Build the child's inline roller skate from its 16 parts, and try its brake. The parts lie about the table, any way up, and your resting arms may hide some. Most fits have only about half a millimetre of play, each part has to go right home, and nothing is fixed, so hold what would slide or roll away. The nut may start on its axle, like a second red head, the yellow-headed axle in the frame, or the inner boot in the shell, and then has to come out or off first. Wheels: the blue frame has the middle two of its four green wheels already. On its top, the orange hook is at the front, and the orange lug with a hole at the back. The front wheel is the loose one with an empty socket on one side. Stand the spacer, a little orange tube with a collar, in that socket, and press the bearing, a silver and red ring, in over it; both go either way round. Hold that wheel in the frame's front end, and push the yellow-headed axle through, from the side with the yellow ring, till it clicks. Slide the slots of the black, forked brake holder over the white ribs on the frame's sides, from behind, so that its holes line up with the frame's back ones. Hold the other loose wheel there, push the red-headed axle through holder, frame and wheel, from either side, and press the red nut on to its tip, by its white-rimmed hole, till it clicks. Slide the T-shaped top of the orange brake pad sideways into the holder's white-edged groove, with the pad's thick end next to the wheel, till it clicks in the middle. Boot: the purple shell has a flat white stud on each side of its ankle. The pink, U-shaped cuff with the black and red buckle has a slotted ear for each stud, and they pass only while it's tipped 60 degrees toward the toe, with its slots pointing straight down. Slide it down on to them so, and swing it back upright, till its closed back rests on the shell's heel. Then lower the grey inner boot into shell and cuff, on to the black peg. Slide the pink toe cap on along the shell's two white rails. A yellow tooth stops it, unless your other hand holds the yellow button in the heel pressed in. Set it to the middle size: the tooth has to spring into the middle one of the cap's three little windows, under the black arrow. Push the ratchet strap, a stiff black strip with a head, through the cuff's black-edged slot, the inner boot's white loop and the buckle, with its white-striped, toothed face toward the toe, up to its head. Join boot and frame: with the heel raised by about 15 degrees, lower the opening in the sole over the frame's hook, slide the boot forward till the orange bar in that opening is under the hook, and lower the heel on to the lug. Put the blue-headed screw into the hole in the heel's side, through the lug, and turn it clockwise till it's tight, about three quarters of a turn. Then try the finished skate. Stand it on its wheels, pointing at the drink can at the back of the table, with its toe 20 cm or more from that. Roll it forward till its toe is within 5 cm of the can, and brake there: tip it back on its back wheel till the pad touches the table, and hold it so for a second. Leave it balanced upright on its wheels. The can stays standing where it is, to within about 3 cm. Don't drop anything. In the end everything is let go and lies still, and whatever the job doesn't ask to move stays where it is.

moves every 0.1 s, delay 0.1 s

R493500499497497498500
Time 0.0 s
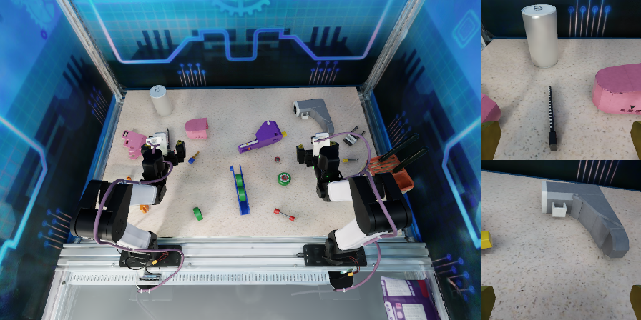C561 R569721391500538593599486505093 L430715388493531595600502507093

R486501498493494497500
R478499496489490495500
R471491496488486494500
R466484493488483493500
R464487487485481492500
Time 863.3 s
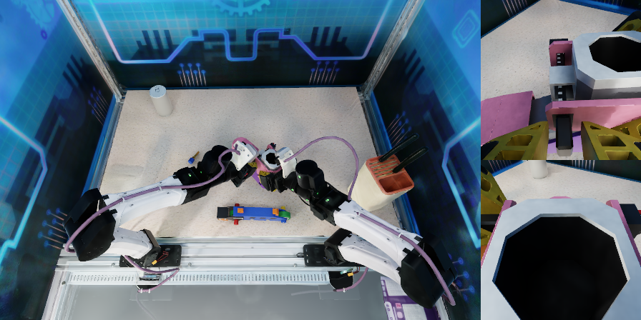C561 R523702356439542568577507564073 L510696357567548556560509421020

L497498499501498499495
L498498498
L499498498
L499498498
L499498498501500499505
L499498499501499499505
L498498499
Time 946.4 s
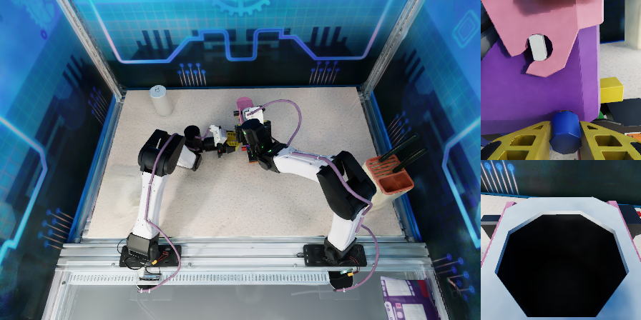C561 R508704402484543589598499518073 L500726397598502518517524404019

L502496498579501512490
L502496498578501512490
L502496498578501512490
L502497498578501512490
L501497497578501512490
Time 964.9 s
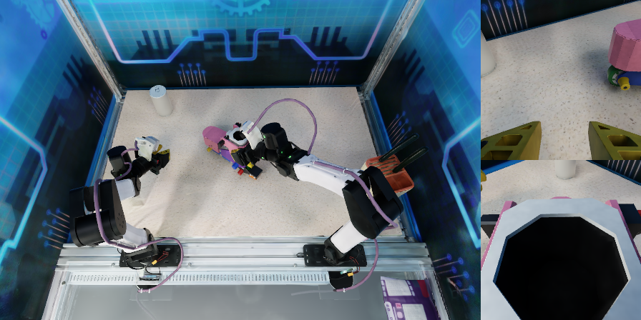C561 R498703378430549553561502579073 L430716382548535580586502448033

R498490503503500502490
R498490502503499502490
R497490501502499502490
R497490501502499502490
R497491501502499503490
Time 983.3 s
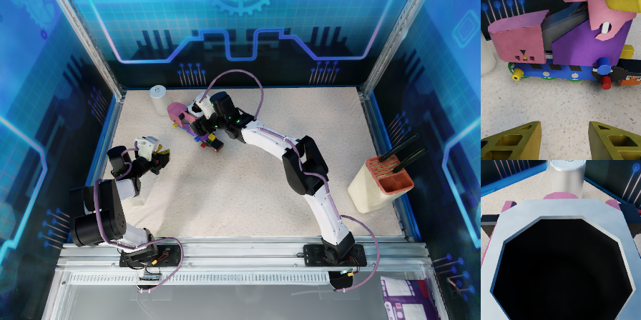C561 R459704409431551551560500580073 L430716382548535580586501448033

R492501510500504500490
R491501510500503500490
R491501510500503500490
R493501508500503500490
R495501506500503500490
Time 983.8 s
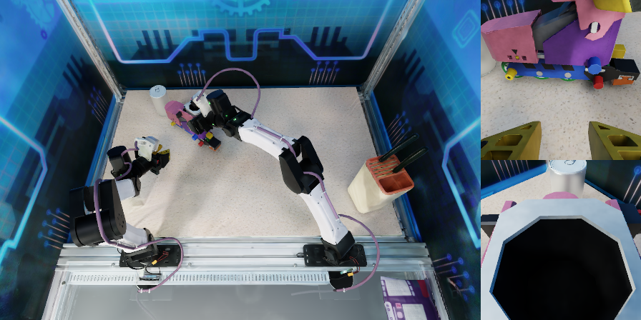C561 R457704411431551551560501580073 L430716382548535580586501448033

R496501505500503500490
R496501505500503500490
R496501505500503500490
R496501506501503500490
R497501505501503500490
R499501504501503499490
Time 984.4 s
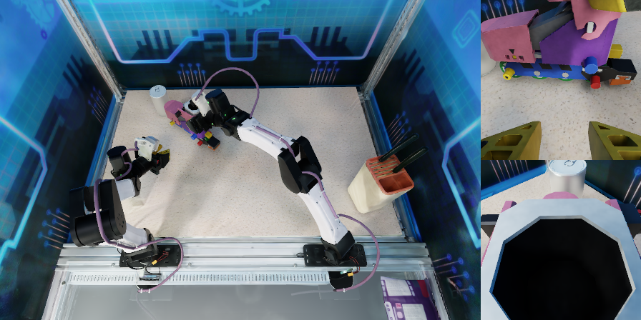C561 R456704411431551552560501580073 L430716382548535580586501448033

R500501503
R502501502
R503501502
R503501502
R503501501
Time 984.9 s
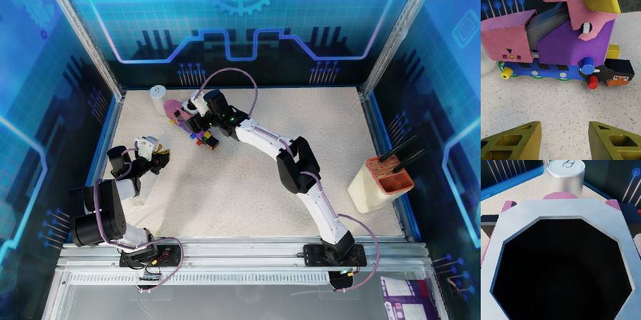C561 R455704412432551553562500579073 L430716382548535580586501448033

R502501501
R502501501
R502501501
R502501501
R502501501
R502501501
R502501501501501501490
R503501500502501503490
R504501499504500505490
R506500497505500506490
R509500494505500506490
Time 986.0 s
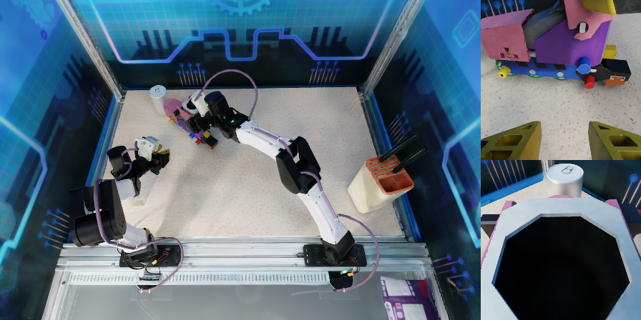C561 R455704412430546555562500578073 L430716382548535580586501448033

R510500493506500507490
R510499494507500508490
R510499494507499508490
R510500494507499508490
R511500494507499508490
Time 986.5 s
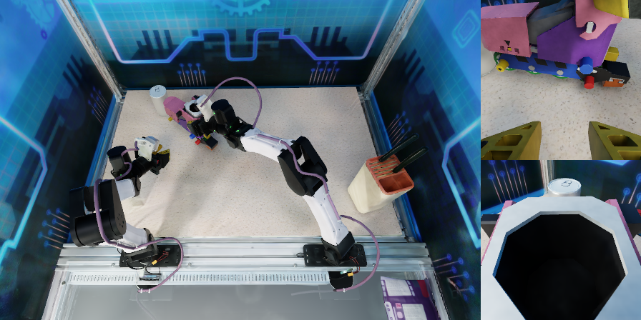C561 R457703410427535559563500578073 L430716382548535580586501448033

R511500494507499508490
R511501494506499507490
R510501495505498507490
R509501496503498504490
R507501497501498502490
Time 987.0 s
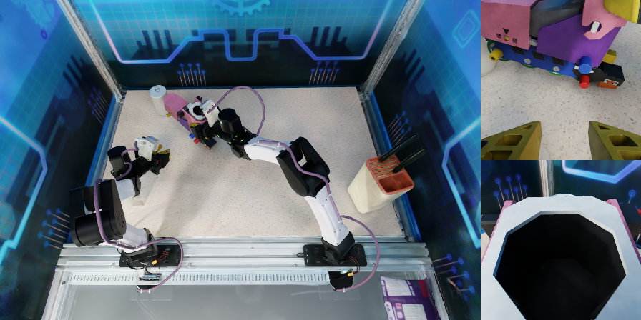C561 R459703408425522562563500577073 L430716382548535580586501448033

R507501497
R506501497
R506501497
R505501498
R504501498
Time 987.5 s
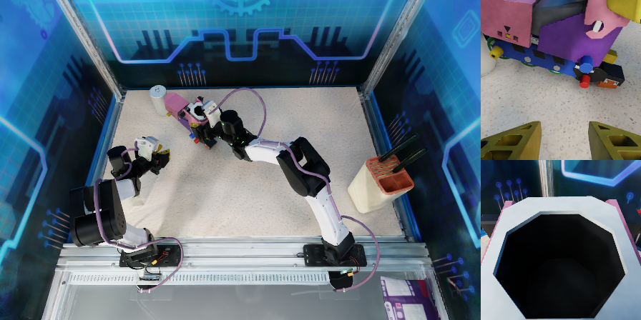C561 R460703408424520562563500577073 L430716382548535580586501448033

R502501498
R500501498
R499501498
R499501498
R499501498
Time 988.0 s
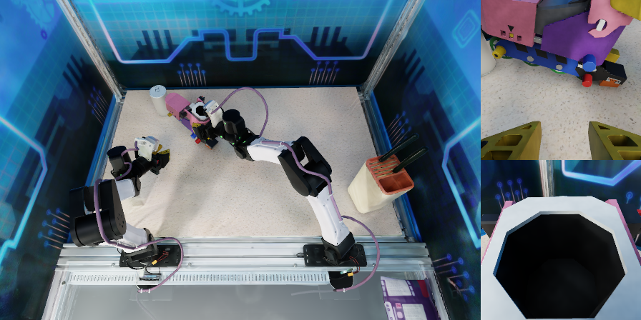C561 R461703408424520561563500578073 L430716382548535580586501448033

R499501498
R499501498
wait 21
R499501500501500501490
hold
hold
R500501500502500502490
R500502500502500503490
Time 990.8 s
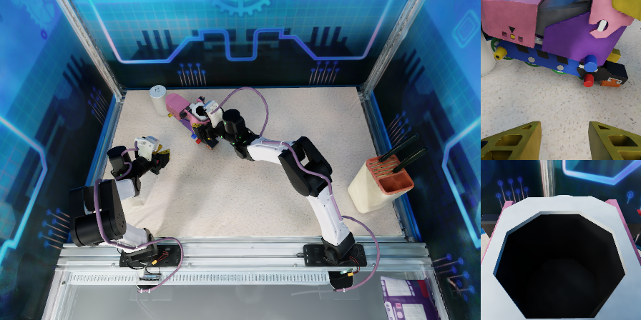C561 R461703408424521561562500578073 L430716382548535580586501448033

R500502500502500503490
R499502500502500503490
R499502500
R499502501
R499502501
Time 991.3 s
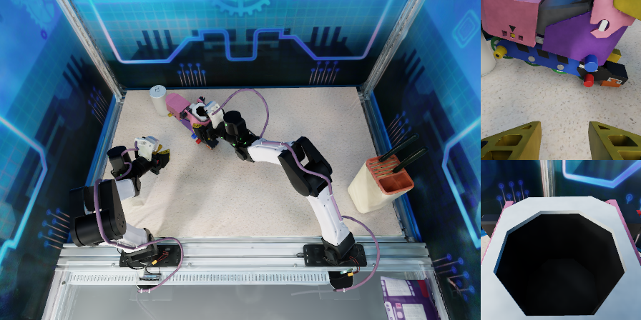C561 R462703408423519561562500578073 L430716382548535580586501448033

R499502501
R499502501
R499502501
R498502501
R499502501
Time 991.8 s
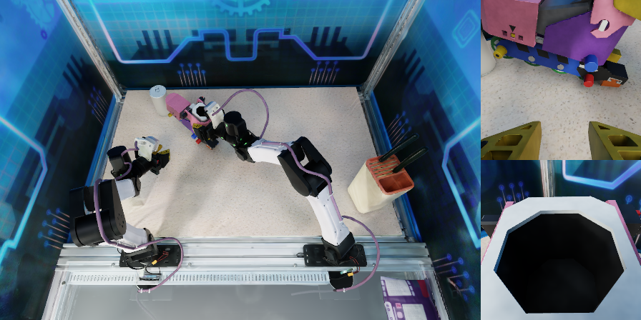C561 R461703408423517562562500578073 L430716382548535580586501448033

R499502501
hold
hold
hold
hold
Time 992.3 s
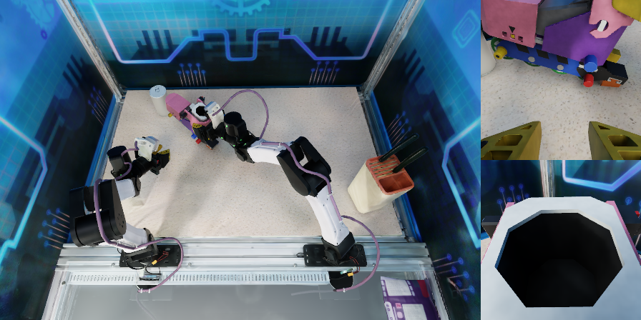C561 R461703408423516562562500578073 L430716382548535580586501448033

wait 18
R499501501498500497490
R497501502495500494490
R496501503493500492490
R495501503492500490490
R495502503492500490490
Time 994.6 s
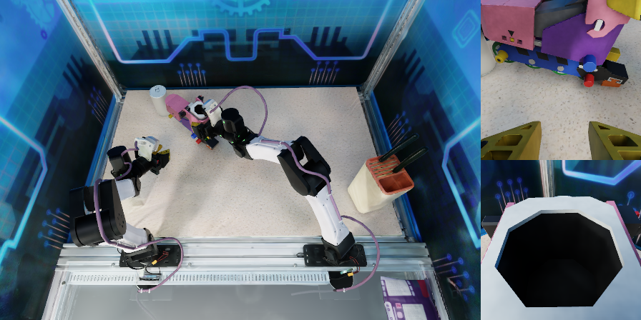C561 R460703409424522561562501578073 L430716382548535580586501448033

R495502503493500490490
R496502502494500490490
R496502502494500491490
R497502502495501492490
R497502502496501493490
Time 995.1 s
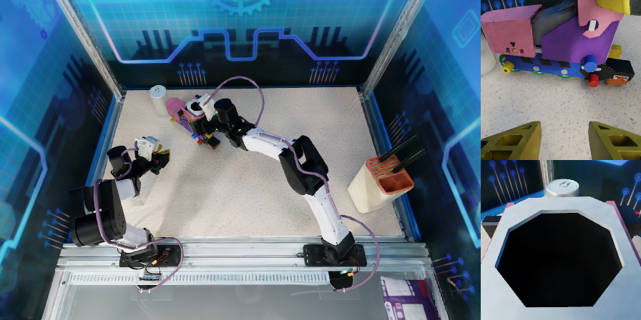C561 R458703412427537557562502578073 L430716382548535580586501448033

R498502502497501494490
R499501502498501495490
R500501501499501496490
R502501500500501496490
R502501499500501497490
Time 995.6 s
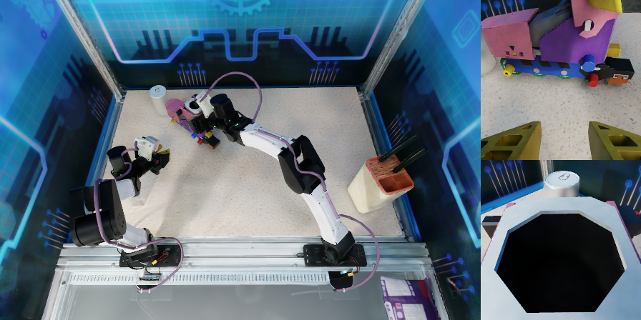C561 R457704412428542556562502578073 L430716382548535580586501448033

R502501499500501497490
R502501499
R502501500
R502501500
R503500501
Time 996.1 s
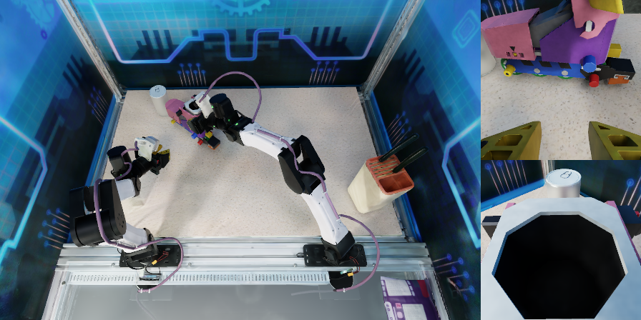C561 R457704412429543555562501579073 L430716382548535580586501448033

R503500501
R503500501
hold
hold
hold
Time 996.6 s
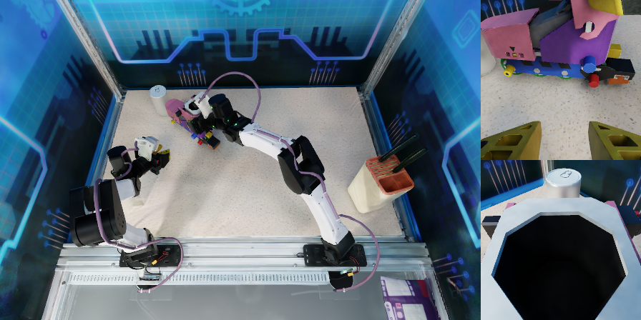C561 R457704412429543556562500579073 L430716382548535580586501448033

R501500499500501500505
hold
hold
hold
hold
R501501499499500500508
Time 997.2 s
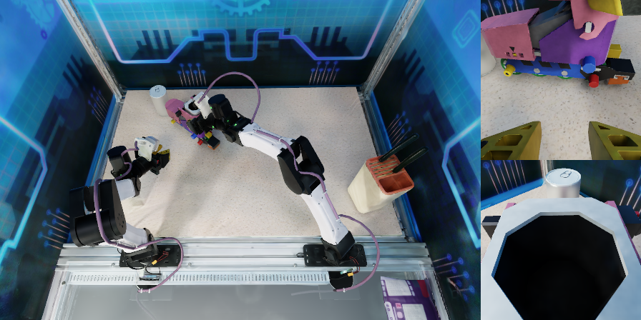C561 R456704412429543556562500578073 L430716382548535580586501448033

hold
hold
hold
hold
R501501499499500500514
hold
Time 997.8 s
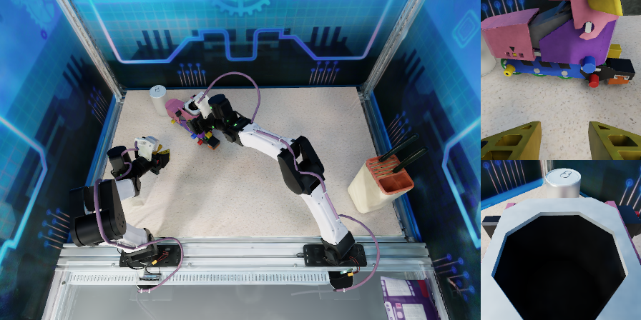C561 R457705412430544556563500578075 L430716382548535580586501448033

R499496500501499502495
R493481503505498506488
R492477504506498507492
R492477504506498507500
R493478504506498506500
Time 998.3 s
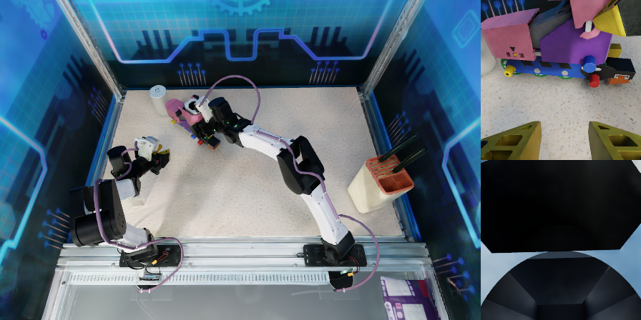C561 R459710410433550555563500577074 L430716382548535580586501448033

R494480504505499506500
R495483503504499504500
R496486502503499503500
R498490501
R498491501
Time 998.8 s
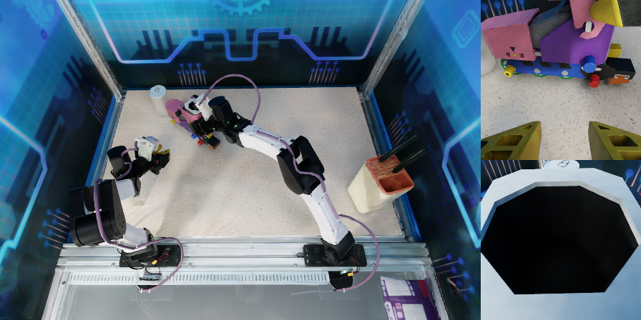C561 R457707411431545556563499578074 L430716382548535580586501448033

R499492501
R499493501501500501505
R500496500500500500505
hold
hold
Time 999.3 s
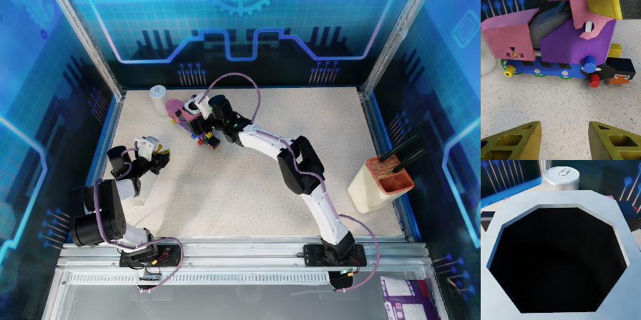C561 R457704412430543557563499578077 L430716382548535580586501448033

hold
R501502499
R501502499499500499506
R501501499499500500506
R501501499
R501502499
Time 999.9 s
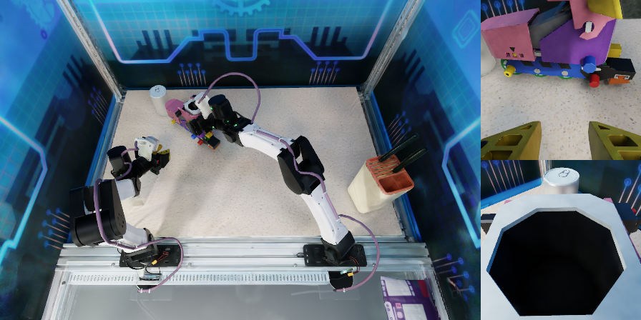C561 R457704412430543557563499578082 L430716382548535580586501448033

R501502499
R501502499
R501501499499500499510
R500502498499500499510
R500501499499500500506
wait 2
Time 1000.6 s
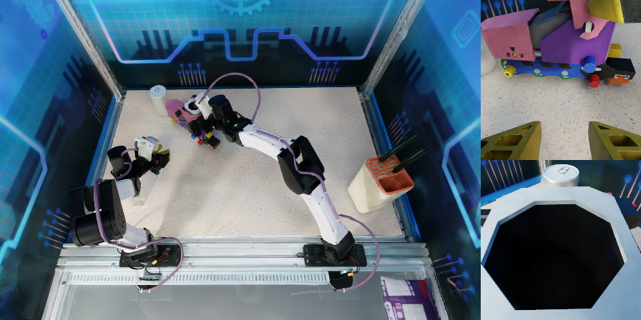C561 R457705412430544557563500578091 L430716382548535580586501448033

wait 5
R503495496
R506492493
R511489489
R514490486
R516493485
R518495485
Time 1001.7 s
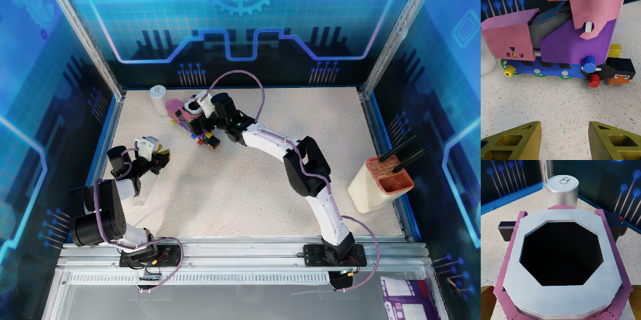C561 R460698409430543557563500578091 L430716382548535580586501448033

R520496484
R521495484
R522493482
R523492481
R524492479
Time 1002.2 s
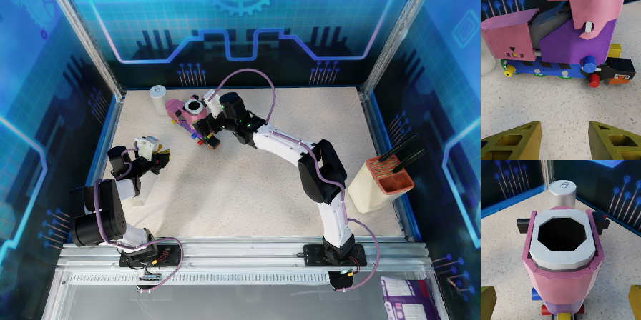C561 R467691403430542557563500578091 L430716382548535580586501448033

R526492479
R524496480498500497500
R523500481497500496500
R515510487497499496500
R508518492496499495500
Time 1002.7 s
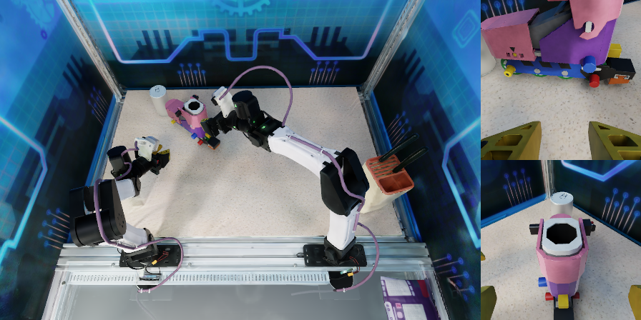C561 R476680396429539558563500577091 L430716382548535580586501448033

R504524497496499495500
R503526498496500495500
R502525498497500495500
R502525498497500495500
R502520499497500496500
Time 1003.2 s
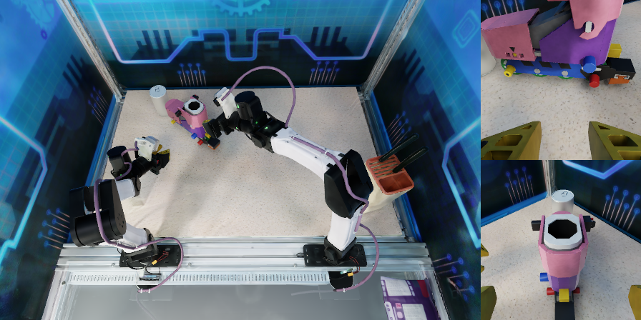C561 R477681394429541558563501578091 L430716382548535580586501448033

R501513501499500497500
R500509501
R500509501
R500508502
R499506502
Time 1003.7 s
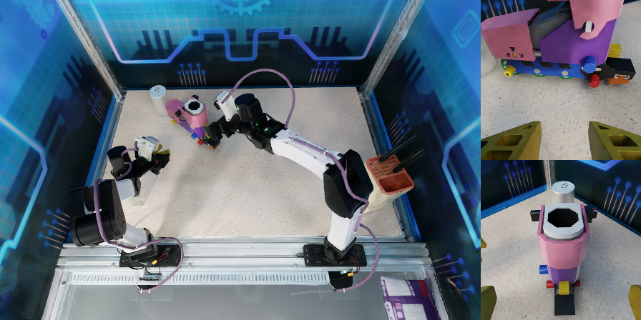C561 R478684393430543557563500578091 L430716382548535580586501448033

R499504502
R499504502
R499504502
R499502502
hold
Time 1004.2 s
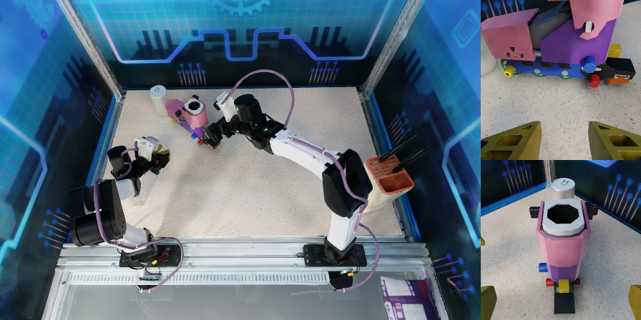C561 R478685394430544556563500578091 L430716382548535580586501448033

R499498500
R500497500
R500497500
R499497500
R500497500
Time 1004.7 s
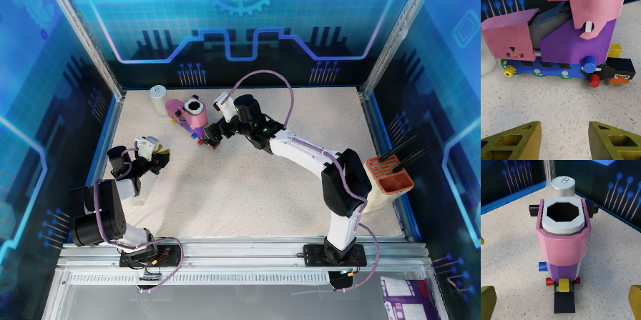C561 R478686394430544556563500578091 L430716382548535580586501448033

R500497500
R500497500
R499497500
R499497500
R500497500
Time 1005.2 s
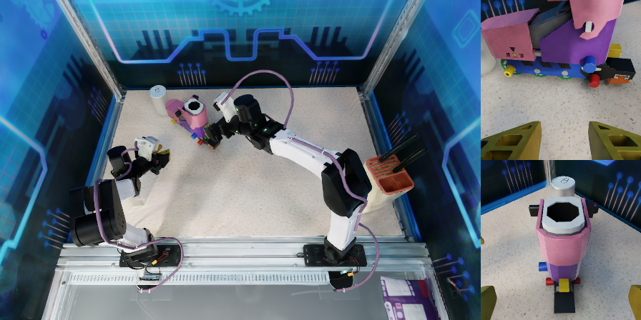C561 R478686394430544556563500578091 L430716382548535580586501448033

R500497500
R500497500
R500497500
R500497500
R500497500
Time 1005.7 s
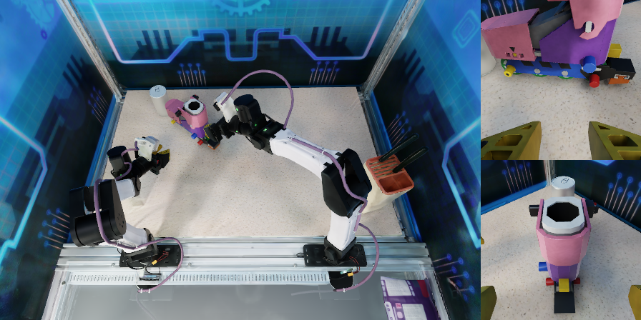C561 R478686394430544556563500578091 L430716382548535580586501448033

R500497500
R500498500
R500498501
done
